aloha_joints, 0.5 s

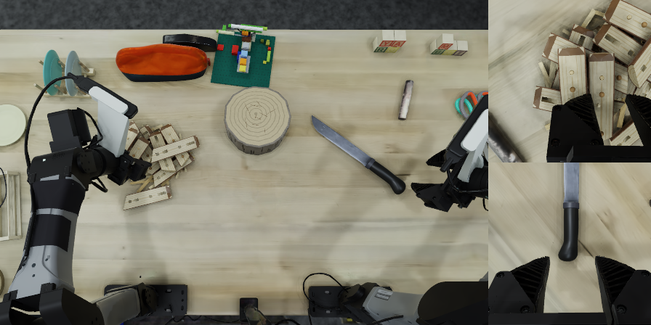R joints -40 99 88 -80 -28 -93, 295 -376 144, 28 38 -88, 80 -60 -1, 55. L joints 12 91 65 -50 15 43, 339 277 78, 29 -20 -94, -52 -85 2, 43. Camera 177 10 870, 19 0 -98, 1 -100 0
[0.215, 1.587, 1.143, -0.868, 0.258, 0.744, 0.46, -0.693, 1.730, 1.531, -1.398, -0.493, -1.620, 0.59]

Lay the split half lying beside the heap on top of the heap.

[0.213, 1.557, 1.235, -1.002, 0.245, 0.791, 0.46, -0.693, 1.730, 1.531, -1.398, -0.493, -1.620, 0.60]
